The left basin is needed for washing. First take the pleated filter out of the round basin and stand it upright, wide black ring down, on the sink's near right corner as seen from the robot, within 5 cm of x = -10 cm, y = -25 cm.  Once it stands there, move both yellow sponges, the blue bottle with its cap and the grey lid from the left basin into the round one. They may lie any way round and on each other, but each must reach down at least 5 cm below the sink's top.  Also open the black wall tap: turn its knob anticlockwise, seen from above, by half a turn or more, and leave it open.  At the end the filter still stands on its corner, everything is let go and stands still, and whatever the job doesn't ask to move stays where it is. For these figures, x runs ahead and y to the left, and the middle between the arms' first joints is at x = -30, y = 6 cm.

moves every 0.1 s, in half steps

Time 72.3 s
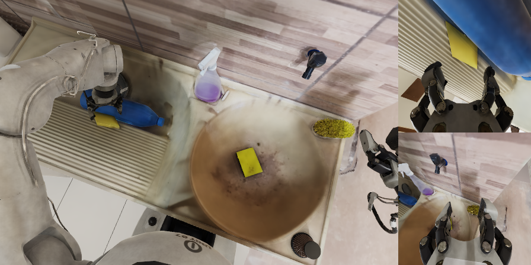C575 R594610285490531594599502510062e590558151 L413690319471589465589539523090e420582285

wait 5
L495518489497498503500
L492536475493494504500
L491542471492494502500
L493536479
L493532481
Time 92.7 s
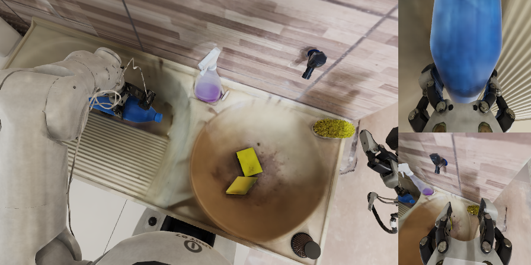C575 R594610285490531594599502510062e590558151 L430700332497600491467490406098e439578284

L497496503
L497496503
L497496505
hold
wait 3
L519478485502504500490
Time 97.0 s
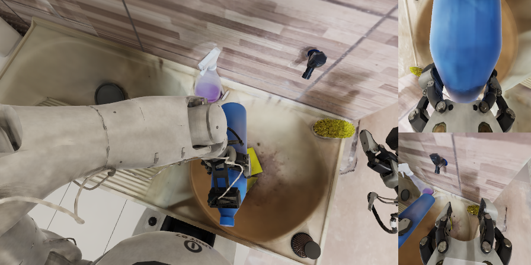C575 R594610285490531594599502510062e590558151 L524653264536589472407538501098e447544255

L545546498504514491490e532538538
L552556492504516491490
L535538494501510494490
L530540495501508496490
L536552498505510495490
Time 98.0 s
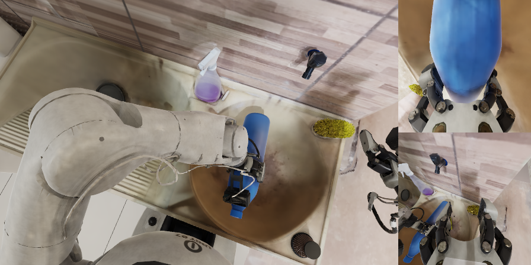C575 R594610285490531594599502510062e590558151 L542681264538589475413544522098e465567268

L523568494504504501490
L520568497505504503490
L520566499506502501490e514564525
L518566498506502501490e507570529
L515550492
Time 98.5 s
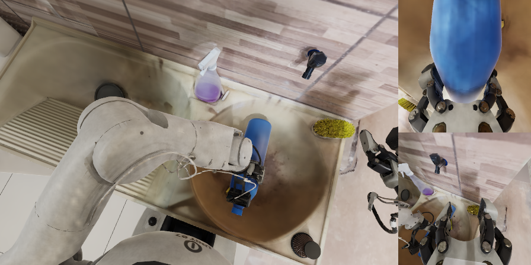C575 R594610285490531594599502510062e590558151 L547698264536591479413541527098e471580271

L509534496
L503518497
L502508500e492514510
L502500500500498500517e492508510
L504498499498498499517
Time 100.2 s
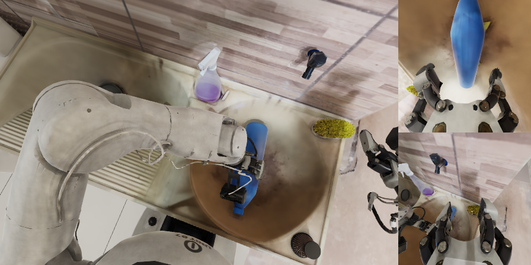C575 R594610285490531594599502510062e590558151 L539681268536591478413541526113e459570274

L476436512
L487466505
L496486501
hold
hold
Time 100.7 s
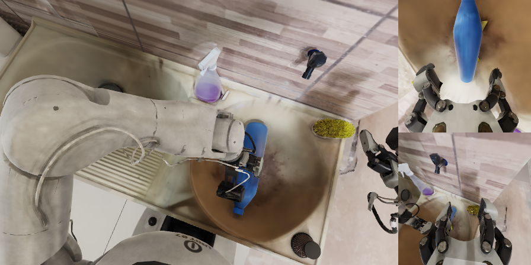C575 R594610285490531594599502510062e590558151 L537675269536591478413541526113e454565273

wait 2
L493496504499488502495
L484492510497476505495
L477486518497468505488
L476484518496464507491
L474484519496464507486
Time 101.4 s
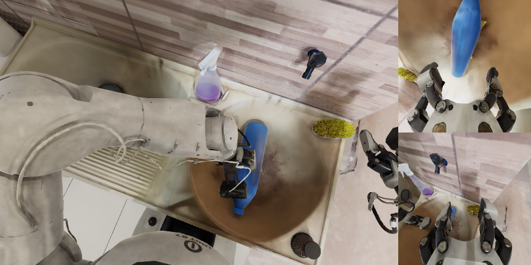C575 R594610285490531594599502510062e590558151 L533673272536592484407538505102e450562273

L474484521497464507490
L472484521496462507486
L470484520496462507490
L470484521496462507486
L470484521496462507490
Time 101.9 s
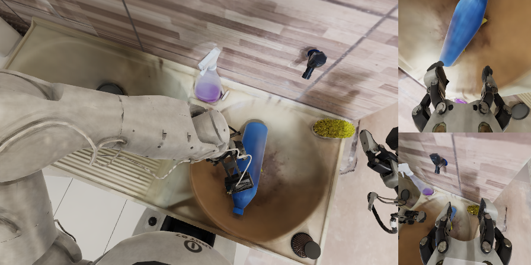C575 R594610285490531594599502510062e590558151 L526668277535593492410531468079e444557271

L469486524497462507486
L467486524498462509490e476488495
L467486524497462507487e474488496
L468486520497462505492
L462490521497460505490
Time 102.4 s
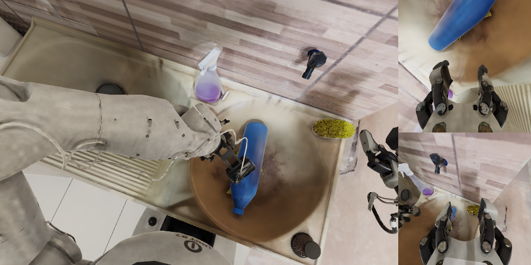C575 R594610285490531594599502510062e590558151 L517665283531595500426524437061e438553268

L458492524499460504494
L455492527500460502492
L453494526500462502495
L447496527500460502495
L446498525502460501500
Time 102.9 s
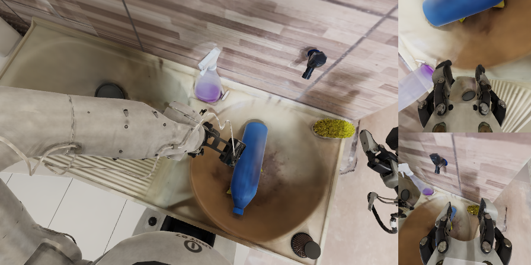C575 R594610285490531594599502510062e590558151 L506663289528596511453523415051e432549265

L442500526504460499500e456496498
L440502524504460499500e452500499
L438502523503460497500
L438502523504462499500
L436504525504460499500
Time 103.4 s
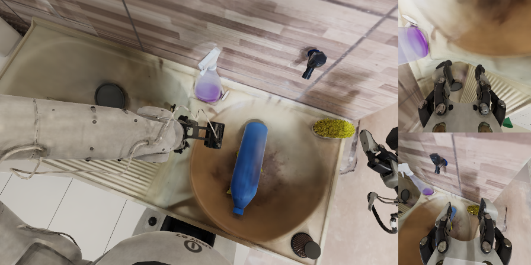C575 R594610285490531594599502510062e590558151 L491663296524594524486527405051e422549264

L436504525503460497500
L436504523503460497500
L436506525506460499500
L438508525506460499500
L438512523506460499500e465516506
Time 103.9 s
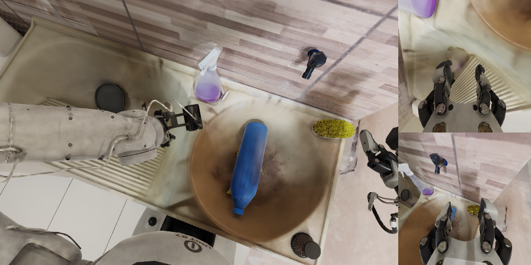C575 R594610285490531594599502510062e590558151 L475664302516592536521533408051e414549263

L440516524508462498500e468520512
L442520522508462498500
L444524524508462498500
L446528523510462498500
L446532523510462500500
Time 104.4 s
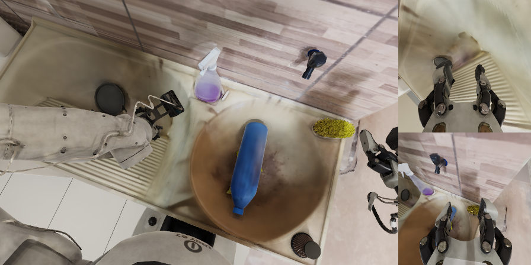C575 R594610285490531594599502510062e590558151 L461668309504587549552540424051e410555267

L446536523510462500500
L449540527512464499500
L451542526514464499500
L453544526515464501500
L455546525515464501500e563518530
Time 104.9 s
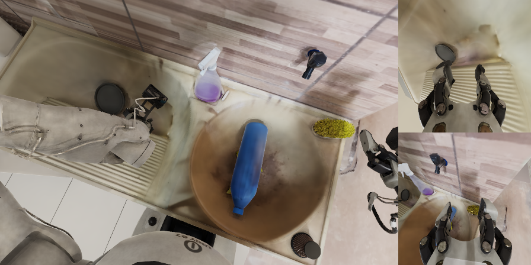C575 R594610285490531594599502510062e590558151 L449677316487580558574547451051e410565275

L455546527515464501500
L449540535519464504500e590512524
L448542533517466504500
L452542532515466505500
L452546530515464503500e536552529
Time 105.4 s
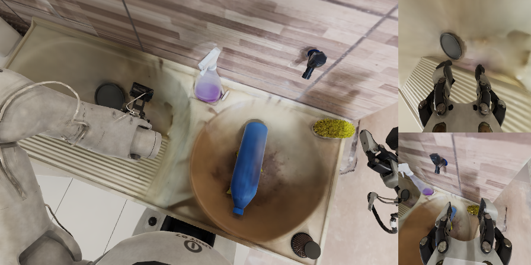C575 R594610285490531594599502510062e590558151 L437687323467571562584552486051e426572282

L456544531517466502500
L454544530517466504500
L459546526517466504500e549556517
L463548525516466506500e573554512
L468542528517472510500
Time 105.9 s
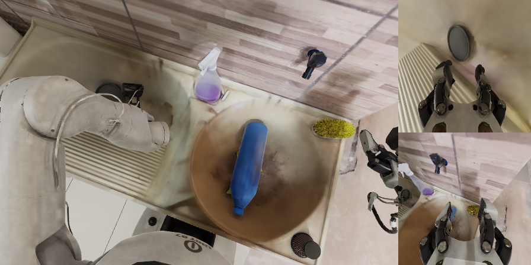C575 R594610285490531594599502510062e590558151 L427698329445560558582554521051e436586286

L479528517510482508500
L482524512505490505500e547524497
L481520517505494503500e550516494
L479516517503496505500
L480514513503494503500
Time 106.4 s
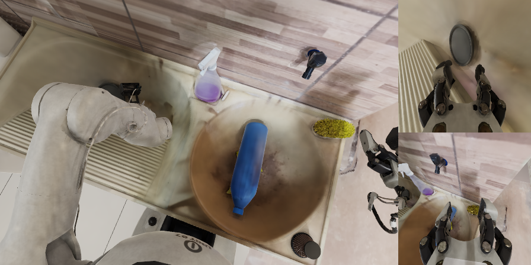C575 R594610285490531594599502510062e590558151 L423704333439556556578555531051e445593286

L486514510502494501500e535514494
L487512507e545510489
L490504511501500504500
L489504507501498504500
L491506504
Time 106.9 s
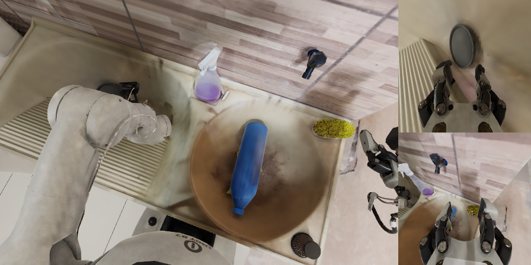C575 R594610285490531594599502510062e590558151 L421706335437555555576555533051e451595285

L493508504500498502500e533512490
L491508504500496502500e538512489
L497500507
L497500503
hold
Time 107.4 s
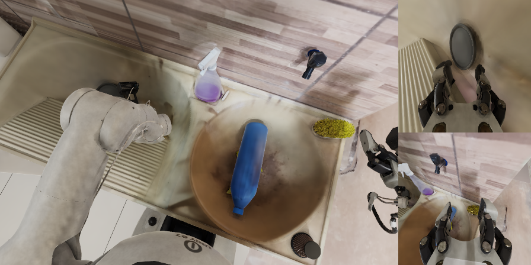C575 R594610285490531594599502510062e590558151 L420707336435554554575556535051e455597284

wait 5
L497518505502500501500
L495536512503498503500
L493542512
L493536512e515544492
L486522511e515530492
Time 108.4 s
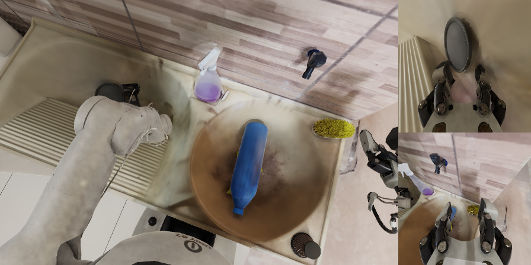C575 R594610285490531594599502510062e590558151 L418715338434553553574556536051e456606284

L485512514
L480504513
L480502509
L475500508
L477502507
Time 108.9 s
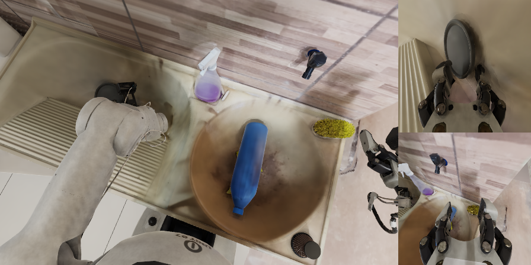C575 R594610285490531594599502510062e590558151 L414716340434552554574557536051e456608284

L477502507e498508500
L477500507e500506500
L485498506
L495500503
L495492497503498505493
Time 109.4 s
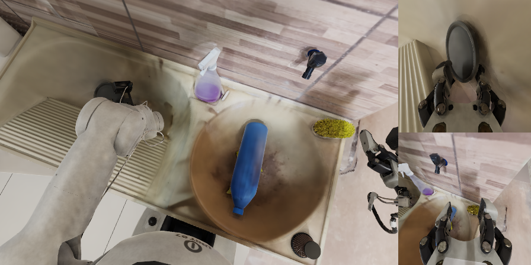C575 R594610285490531594599502510062e590558151 L410716341433552554574557537049e455608284

L490484494504496509493
L492482494502496510486
L490482494502494510486
L490480494504494509486
L491480496504496509488
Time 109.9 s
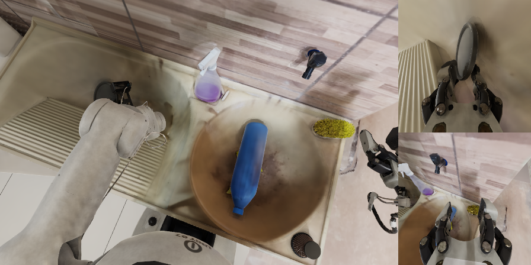C575 R594610285490531594599502510062e590558151 L408711339427544551567561542028e457609283

L495488497501498506486
L498496499500500502486e511502495
L500500500500500500487e509502496
L500500500500502502490
L500500500500500500490
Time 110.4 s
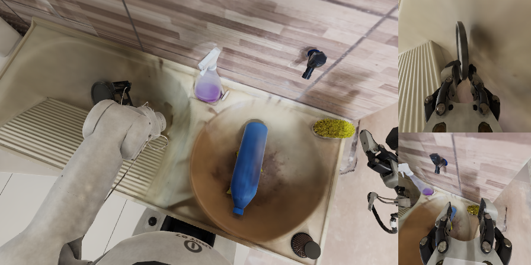C575 R594610285490531594599502510062e590558151 L407710339425542551565563543015e458608283

L500502500500500500494
L502502500500500500494
L504476499499502496494
L508452498498506490490
L508434500498506490490
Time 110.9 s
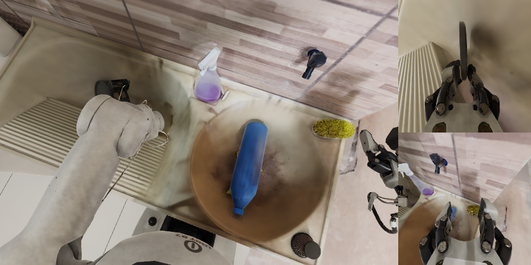C575 R594610285490531594599502510062e590558151 L408705339429546553569560540013e459602283

L506432499496504491492
L502458500499502494495
L500480500502500500495
L498498499
hold
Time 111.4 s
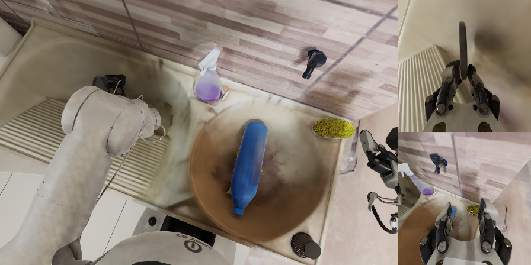C575 R594610285490531594599502510062e590558151 L409698339431549553571558539013e459591282

hold
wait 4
L520480487493508496490
L541460474486516493490
L563438462483524488490
L572430456480530486490
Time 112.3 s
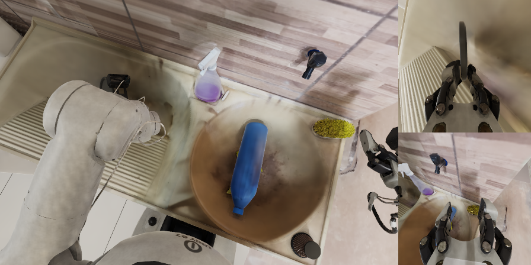C575 R594610285490531594599502510062e590558151 L418690333442558557579557522013e459578277

L573426454478530487490
L573426454478528487490
L573424454480528486490e466392434
L573424454480530486490e456398428
L573426452480530484490
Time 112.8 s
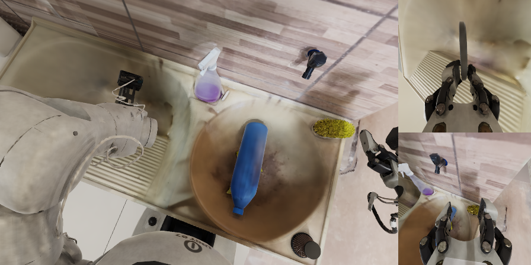C575 R594610285490531594599502510062e590558151 L436673322465575556586549488013e454552261

L575424453480530484490
L574426456480530486490
L574428458483530488490
L571434461483532490490
L571440463484534492490e443466444
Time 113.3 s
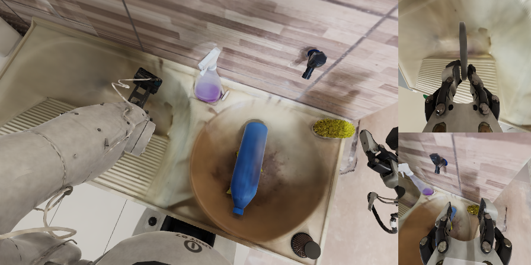C575 R594610285490531594599502510062e590558151 L454656311488587547583535456013e445537241

L566448466486532493490e447476459
L564456468488532493490
L543470482493522496490
L543474484493524497490
L554474475489534498490
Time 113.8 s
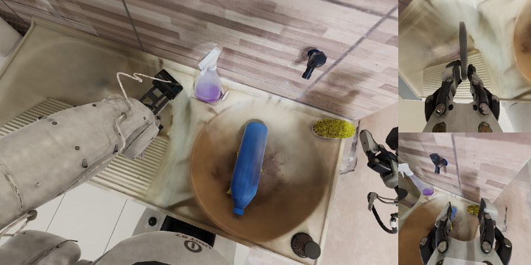C575 R594610285490531594599502510062e590558151 L466649305500592540571528436013e437533234

L562474475491538498490
L558478478494538499490
L555486481495540503490
L552490484497540503490e490504517
L550494484497538503490e489504521
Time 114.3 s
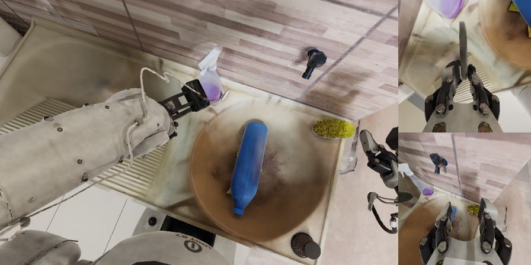C575 R594610285490531594599502510062e590558151 L482644300513594532541524412013e435533234

L551496480495538503490
L551496482497538503490
L552496484497538503490
L552496484497540503490
L552496484497540503490
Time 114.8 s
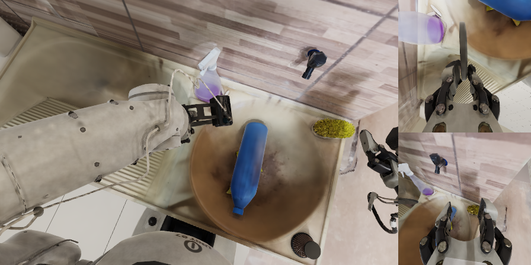C575 R594610285490531594599502510062e590558151 L495643296520595523507522403013e436535239

L551498482497538503490
L551500482497538505490e507512531
L551502482499540504490e508514535
L554504483498540500490
L556508483498540500490
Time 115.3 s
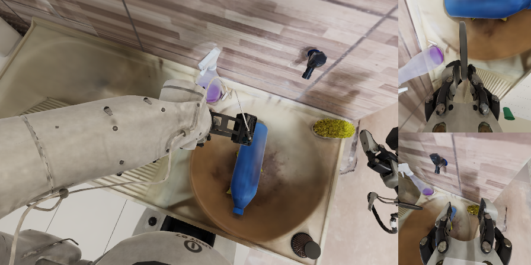C575 R594610285490531594599502510062e590558151 L508643292524596514472520406013e439538246

L554512483500538502490
L553518481500538502490
L553520481500540500490
L555524481502540500490
L555528481502538500490
